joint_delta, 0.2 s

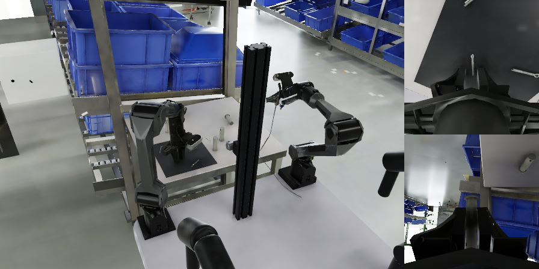R joints -7 40 -35 -1 36 0, 237 -328 189, 79 -13 -60, 13 99 -4, 13. L joints -37 96 -59 0 60 112, 228 127 17, -5 -2 -100, 53 -85 -1, 19. Camera -811 448 870, 77 -31 -56, -38 -93 0

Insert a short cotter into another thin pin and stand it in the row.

R500500500500500500487 L502494492500511496501
